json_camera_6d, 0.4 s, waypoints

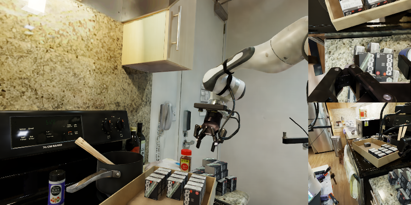R 219 197 804, -35 88 -33, -75 -5 66, 64. Camera 325, 5 -100 0
{"arm": {"position": [0.219, 0.197, 0.804], "rotation": [-0.562, -0.480, -0.673, -0.748, -0.051, 0.662], "gripper": 0.064}}

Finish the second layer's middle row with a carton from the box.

{"arm": {"position": [0.092, 0.175, 0.672], "rotation": [-0.549, -0.008, -0.836, -0.834, -0.072, 0.548], "gripper": 0.063}}
